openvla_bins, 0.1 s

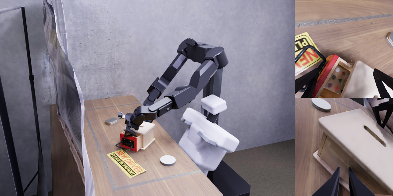R -13 189 1735, -11 72 -68, -89 -38 -25, 15. L -125 186 1588, -55 61 57, -1 -69 72, 98. Camera 841, 0 -94 -34

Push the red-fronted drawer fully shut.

128 128 128 128 128 128 40 128 128 128 128 128 128 251
